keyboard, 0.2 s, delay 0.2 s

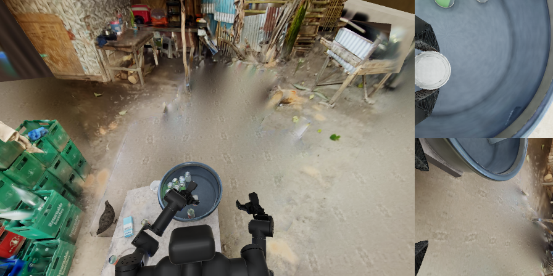R 243 1243 566, -27 59 76, 94 0 33, 95. L -108 1305 583, 32 87 37, 76 0 -65, 49. Camera 1442, -1 73 68, 100 1 0

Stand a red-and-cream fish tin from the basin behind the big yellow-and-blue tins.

L> a26 r34 s38 x42
